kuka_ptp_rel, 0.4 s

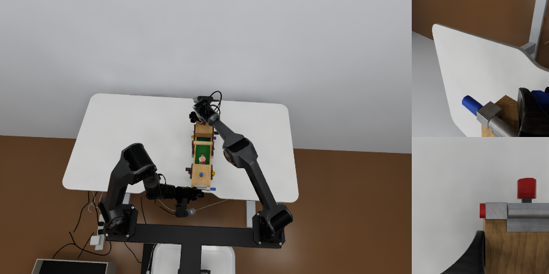R joints 35 149 -134 -14 62 39, 500 -15 158, 35 0 -94, 0 -100 0, 84. L joints -55 117 -17 23 -53 105, 120 -13 136, 16 -70 -69, 3 71 -71, 17. Camera -146 -27 1200, 47 0 -89, 5 -100 2

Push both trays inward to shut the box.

R: PTP_REL {A1 -0.08, A2 0.03, A3 -0.06, A4 -0.03, A5 0.03, A6 -0.05}
R: GRIP(43.0)
L: PTP_REL {A1 -0.09, A2 -0.08, A3 -0.12, A4 0.10, A5 -0.18, A6 -0.09}
L: GRIP(0.0)
